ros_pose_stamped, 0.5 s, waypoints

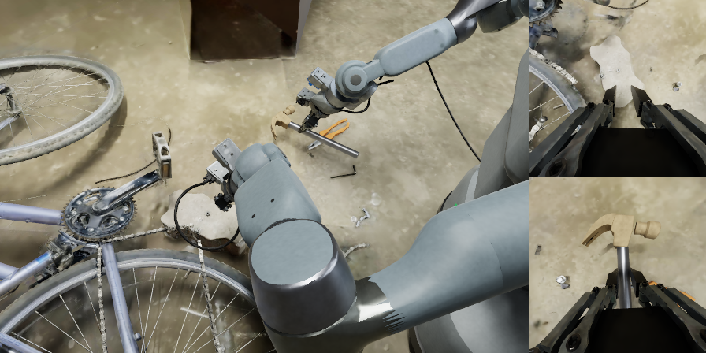R 501 -250 90, 42 -5 -90, -10 -99 1, 22. L 552 152 214, 42 -14 -89, -31 -95 0, 25. Camera 247 559 1052, 24 -51 -83, -90 -43 0
right_pose: {position: {x: 0.5011, y: -0.2498, z: 0.0904}, orientation: {x: 0.975, y: -0.050, z: 0.218, w: 0.015}}
right_gripper: {position: 0.0215}
left_pose: {position: {x: 0.5524, y: 0.1521, z: 0.2135}, orientation: {x: 0.961, y: -0.155, z: 0.226, w: 0.035}}
left_gripper: {position: 0.0249}

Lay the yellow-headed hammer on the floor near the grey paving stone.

right_pose: {position: {x: 0.4859, y: -0.1726, z: 0.0994}, orientation: {x: 0.975, y: -0.061, z: 0.214, w: 0.015}}
right_gripper: {position: 0.0000}
left_pose: {position: {x: 0.5521, y: 0.1516, z: 0.2136}, orientation: {x: 0.961, y: -0.156, z: 0.227, w: 0.036}}
left_gripper: {position: 0.0256}
